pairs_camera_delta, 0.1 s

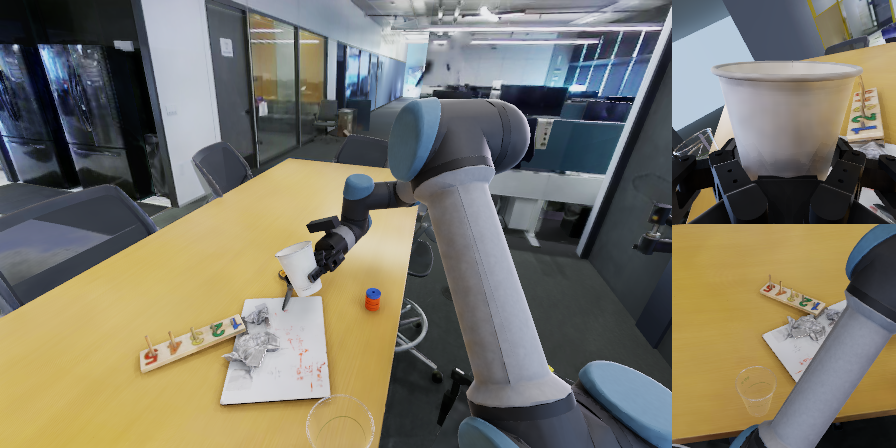R -81 123 747, -52 46 -72, -75 16 64, 70. Camera 555, 3 -91 -42

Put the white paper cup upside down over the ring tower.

position x=+0 y=-10 z=-5 rotation rx=-9.3 ry=+8.0 rz=-12.3 grip=-1
